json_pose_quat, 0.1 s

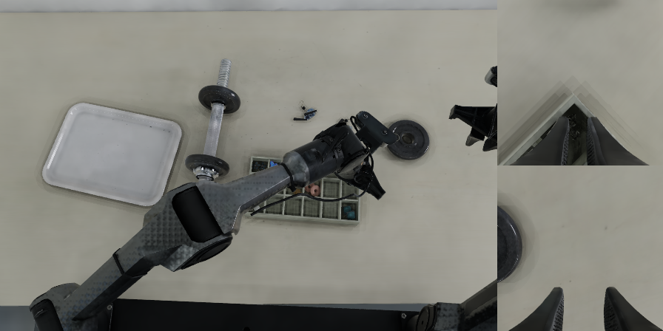R 347 -423 107, 3 -1 -100, -33 -94 0, 26. L 308 -194 37, 18 -29 -94, -76 -65 5, 12. Camera 0 2 855, 36 2 -93, 3 -100 -1
{"right": {"position": [0.347, -0.423, 0.107], "rotation": [0.003, 0.986, -0.168, 0.014], "gripper": 0.026}, "left": {"position": [0.308, -0.194, 0.037], "rotation": [0.097, 0.896, -0.409, 0.145], "gripper": 0.012}}

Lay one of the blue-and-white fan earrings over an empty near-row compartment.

{"right": {"rotation": [0.003, 0.986, -0.168, 0.013], "gripper": 0.025}, "left": {"position": [0.308, -0.180, 0.067], "rotation": [0.093, 0.897, -0.406, 0.144], "gripper": 0.011}}
